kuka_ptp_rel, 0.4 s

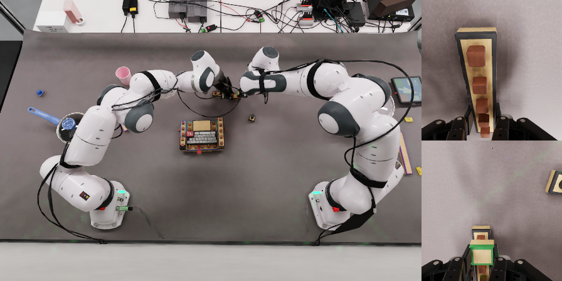R joints 37 33 -2 -109 22 149 117, 536 -117 63, 3 25 -97, -99 15 1, 31. L joints -34 59 -12 -73 -26 144 -101, 548 -73 15, -7 -49 -87, 99 -14 0, 32. Camera -154 26 1214, 34 1 -94, 1 -100 -1

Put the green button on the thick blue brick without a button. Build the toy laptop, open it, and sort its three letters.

R: PTP_REL {A1 -0.06, A2 0.08, A3 0.06, A4 0.09, A5 -0.05, A6 0.02, A7 0.02}
R: GRIP(0.0)
L: PTP_REL {A1 -0.03, A2 0.00, A3 0.04, A4 0.01, A5 -0.05, A6 -0.01, A7 0.02}
L: GRIP(0.0)
